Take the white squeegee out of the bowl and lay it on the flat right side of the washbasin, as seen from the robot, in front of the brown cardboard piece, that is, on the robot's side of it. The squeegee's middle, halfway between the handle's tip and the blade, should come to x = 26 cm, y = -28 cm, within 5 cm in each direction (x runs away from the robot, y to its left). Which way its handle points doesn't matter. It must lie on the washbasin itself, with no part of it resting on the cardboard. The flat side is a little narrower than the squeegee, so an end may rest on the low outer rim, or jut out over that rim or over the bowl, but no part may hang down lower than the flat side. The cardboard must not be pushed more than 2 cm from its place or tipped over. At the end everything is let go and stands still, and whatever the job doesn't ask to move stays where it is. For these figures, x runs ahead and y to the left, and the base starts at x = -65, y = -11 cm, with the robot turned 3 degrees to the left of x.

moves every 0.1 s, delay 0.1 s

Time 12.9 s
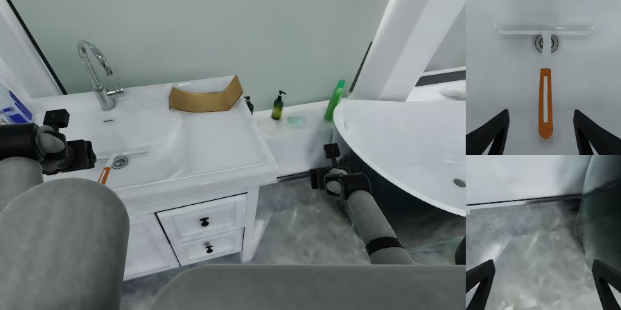C546 R584662381510569572598483502089e575605266 L400615353485578560597500524059e437597257

hold
hold
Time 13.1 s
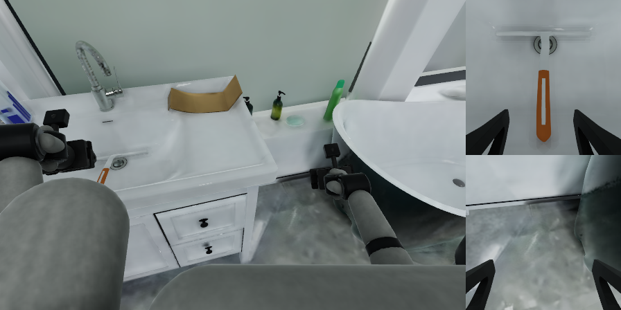C546 R584662381510569572598483502089e575605266 L400615353485578560597500524059e437597257

hold
L500505503498500499500
L499511506496500499500
L499521511492501498500
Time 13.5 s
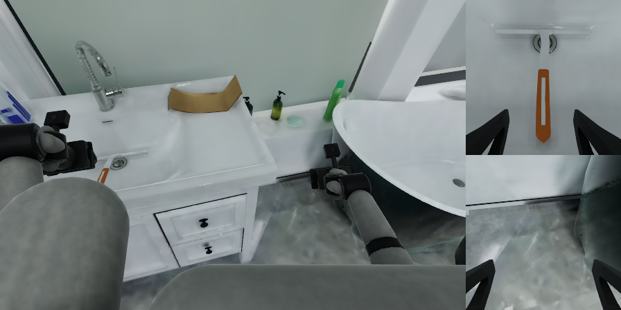C546 R584662381510569572598483502089e575605266 L400617354486580559597499524059e437597258

L496527515489500499500
L494529517488500499500
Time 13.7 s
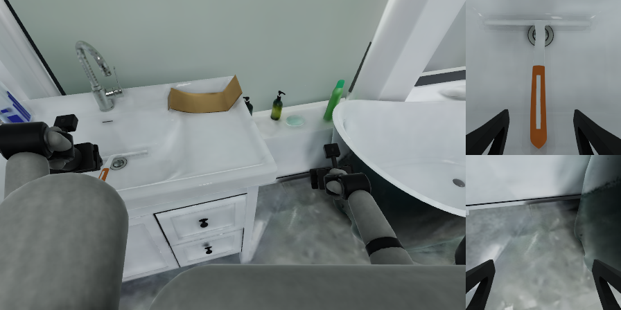C546 R584662381510569572598483502089e575605266 L401623356489584553597498523059e436595261

L494527518489500499500
L492518514492500500500
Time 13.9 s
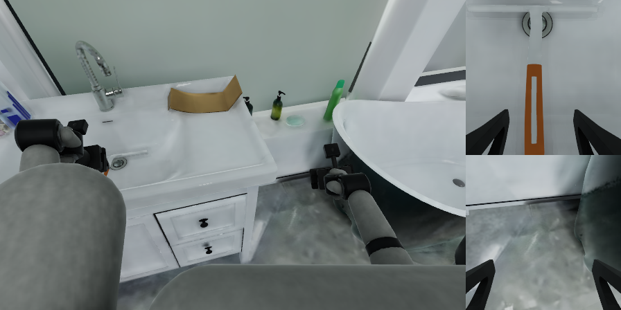C546 R584662381510569572598483502089e575605266 L401629358492588547597497522059e435593265

L494510511495500500500
L495502506
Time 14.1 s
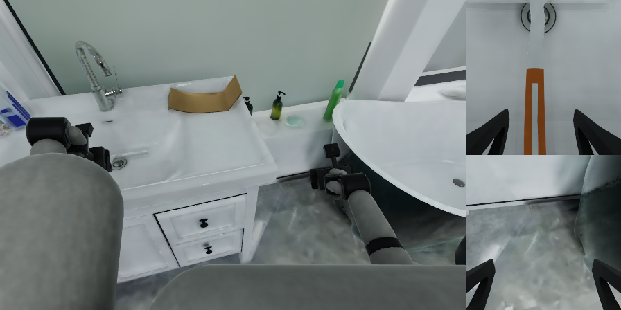C546 R584662381510569572598483502089e575605266 L400635361492591540597498523059e434589271

L497497503
L498497501
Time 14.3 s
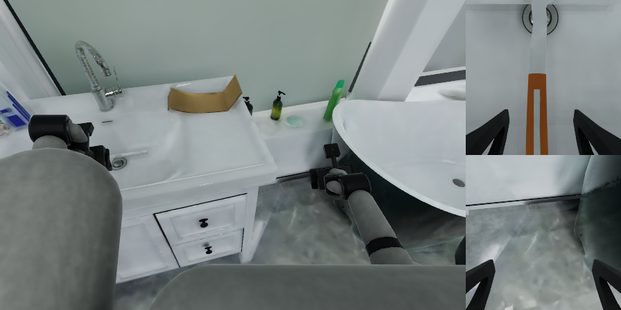C546 R584662381510569572598483502089e575605266 L399636362492592539597498523059e433587273

L498498500
L498498500
L499497501
L499497501
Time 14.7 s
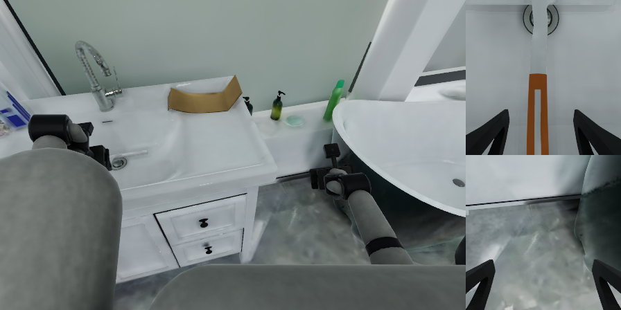C546 R584662381510569572598483502089e575605266 L399636362492592539597499523059e433587273

Le496496499
hold
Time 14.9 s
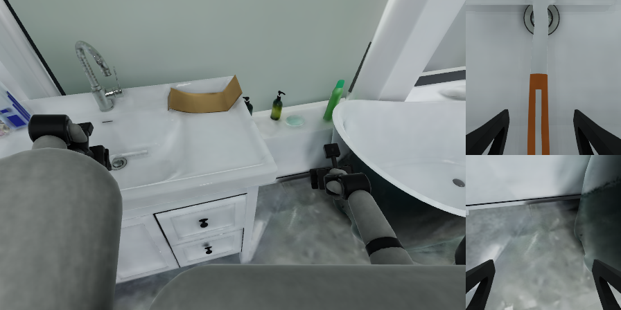C546 R584662381510569572598483502089e575605266 L399636362492592539597499523059e433587273

hold
hold
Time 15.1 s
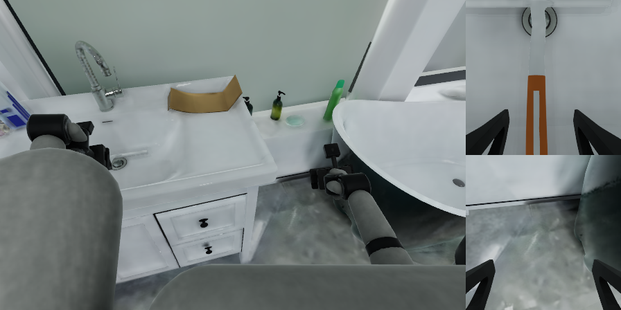C546 R584662381510569572598483502089e575605266 L399635363492592539597499522059e433587273

hold
hold
hold
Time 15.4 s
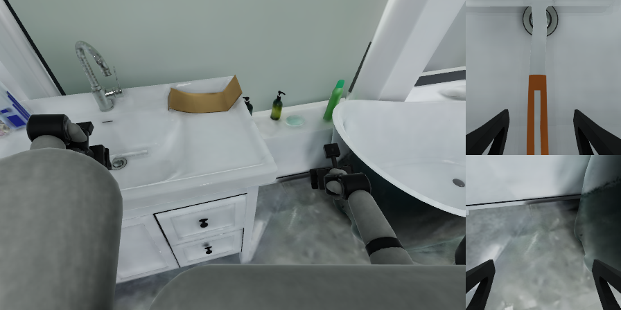C546 R584662381510569572598483502089e575605266 L399635362492592539597499522059e433587273

hold
hold
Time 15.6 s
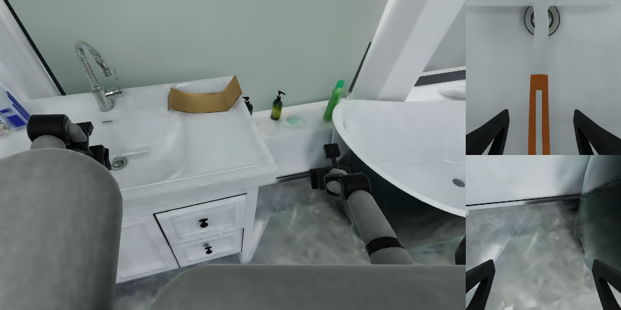C546 R584662381510569572598483502089e575605266 L399635362491592539597499523059e433587273

hold
L499505502
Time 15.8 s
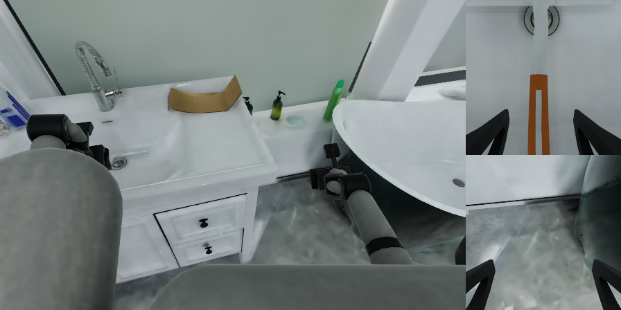C546 R584662381510569572598483502089e575605266 L399635362491592539597499523059e433587273

L497510505
L495516506499499501500
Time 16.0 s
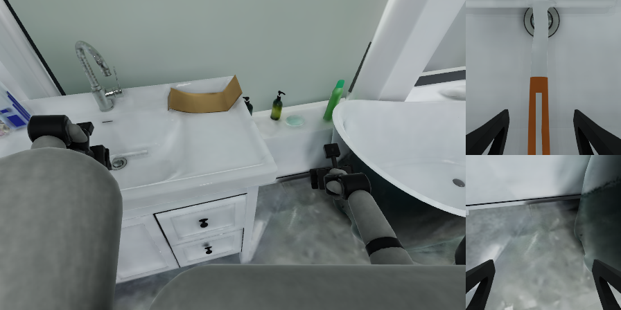C546 R584662381510569572598483502089e575605266 L399637363492592539597499523059e433586273

L495517508
L497514508
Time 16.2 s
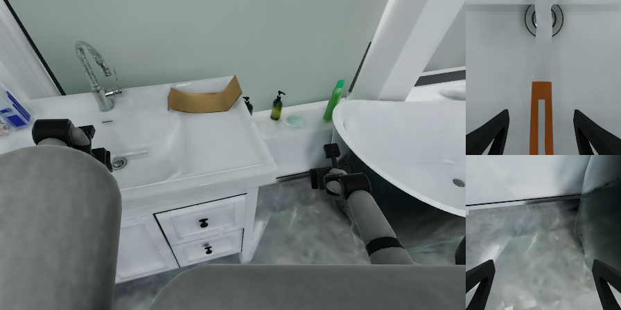C546 R584662381510569572598483502089e575605266 L398640364491592539597499523059e433586274

L499511506
L500504504501501500460
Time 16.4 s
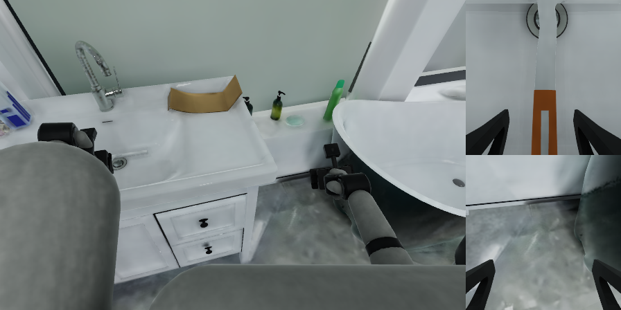C546 R584662381510569572598483502089e575605266 L397643365490592538597500524059e433585276

L501500502501501500460
L501500500500500500460
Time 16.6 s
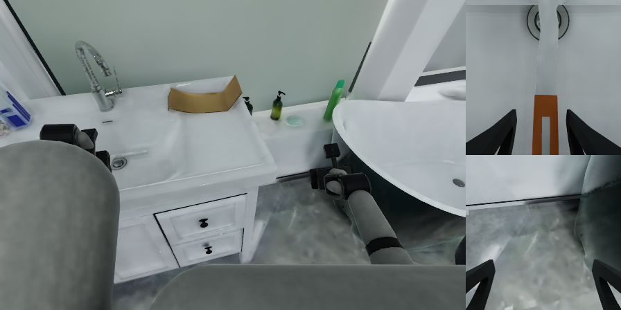C546 R584662381510569572598483502089e575605266 L396644366490592539597501524045e434584277

L502499501500500500475
L501499500500500500479
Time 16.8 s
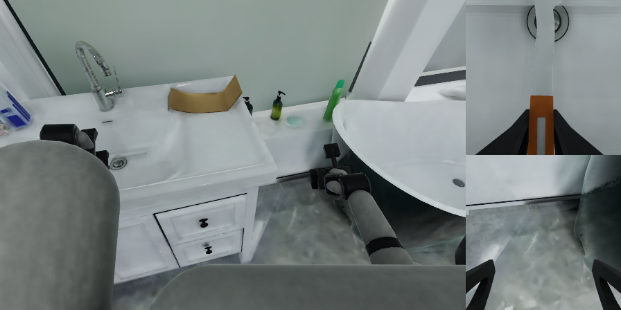C546 R584662381510569572598483502089e575605266 L396644366490592539597501524021e434584277

L502500500500500499479
L501499500500500500479
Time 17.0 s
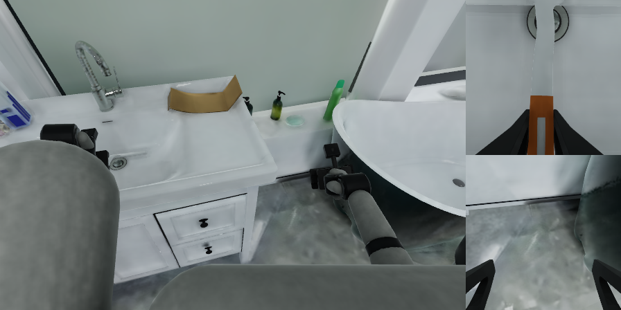C546 R584662381510569572598483502089e575605266 L396644366490592539597501524021e434585277

L501490500
L501481501501501499490
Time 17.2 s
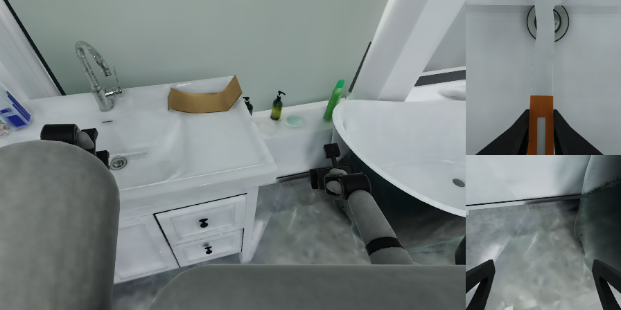C546 R584662381510569572598483502089e575605266 L396644366490592539597501524021e434585277

L500464501509503498490
L498449501516504497490
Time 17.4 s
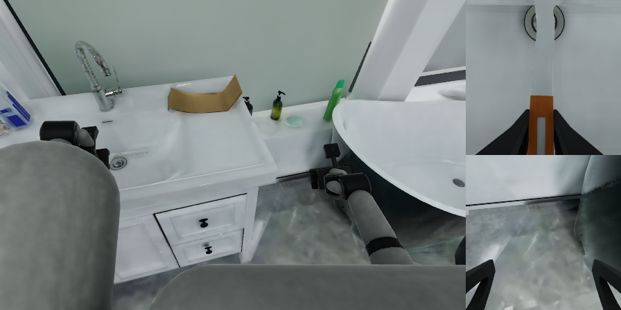C546 R584662381510569572598483502089e575605266 L397640367491591541598500522021e433585275

L504452497518505496490
L513462495518506495490e494511466
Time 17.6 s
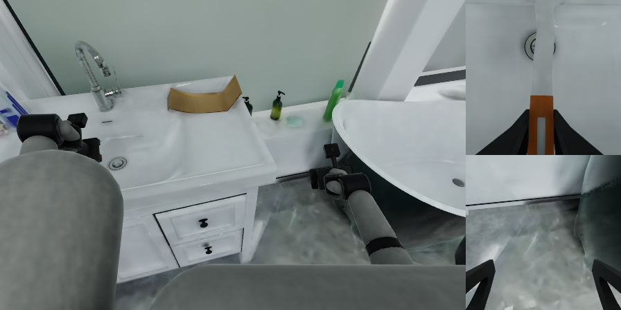C546 R584662381510569572598483502089e575605266 L397628368493584553598496519021e431587270

L529475496514505496490e504516473
L536481496510504498490
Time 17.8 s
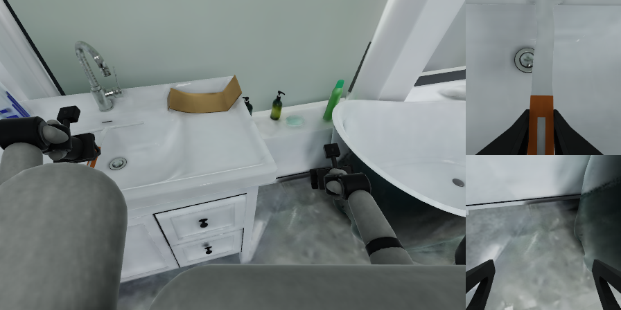C546 R584662381510569572598483502089e575605266 L400622367499579562598490515021e430589265

L533489498507502498490
L525497499504501498490
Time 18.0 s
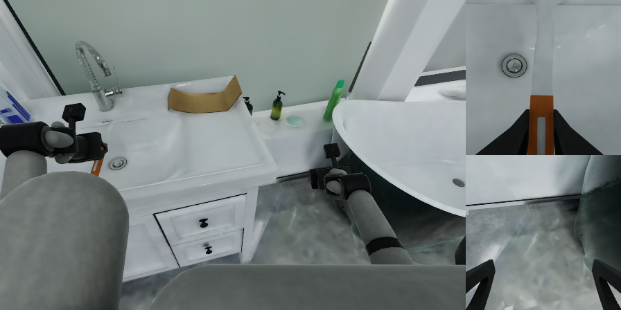C546 R584662381510569572598483502089e575605266 L408618367502573569599488510021e433594260

L512500499
L504499499
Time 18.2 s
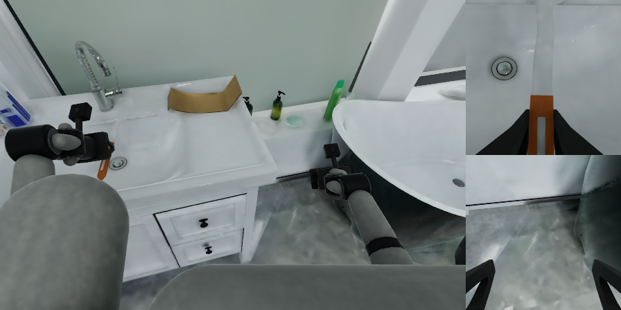C546 R584662381510569572598483502089e575605266 L412617367503571570599487509021e435596259

hold
L501497500
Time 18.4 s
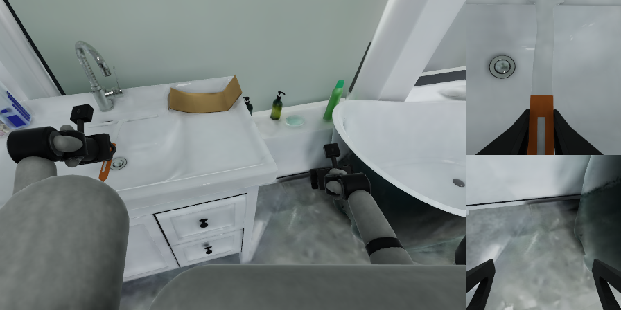C546 R584662381510569572598483502089e575605266 L413618366503571570599486509021e436596259

L501497500
L500498500
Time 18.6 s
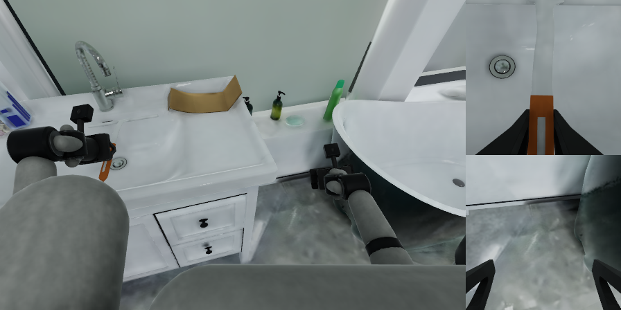C546 R584662381510569572598483502089e575605266 L413618366503571570599486509021e436596259

L500498500
hold
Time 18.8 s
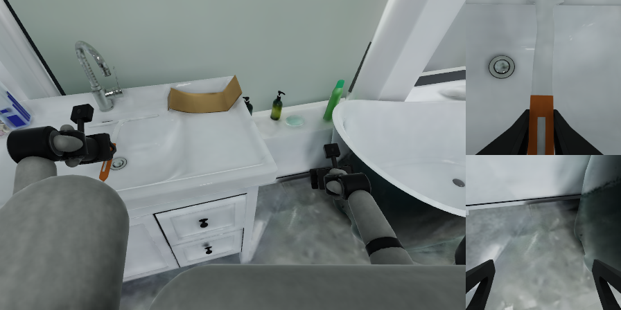C546 R584662381510569572598483502089e575605266 L413618366503571570599486509021e436596259

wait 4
L509498502
L518498504501500500490
